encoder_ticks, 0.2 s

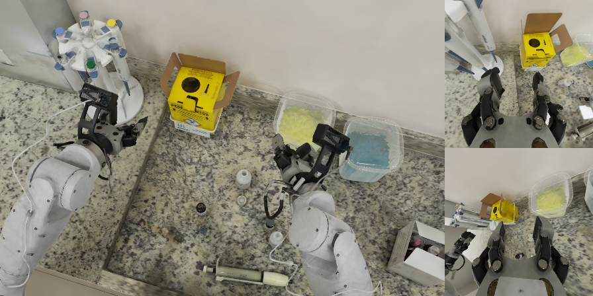R joints -39 -70 58 -104 -31 50 49, 588 -63 229, 83 39 -41, 7 -80 -60, 62. L joints 60 -53 -84 -114 48 17 -63, 561 291 210, 87 -13 -47, -10 -99 9, 62. Camera 173 -39 1146, 37 11 -92, 28 -96 0
1603,1250,2712,861,1697,2616,2604,62,2731,1445,1093,753,2589,2242,1329,62

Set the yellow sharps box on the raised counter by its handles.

1575,1170,2708,893,1690,2629,2537,54,2704,1422,1119,776,2607,2260,1337,54
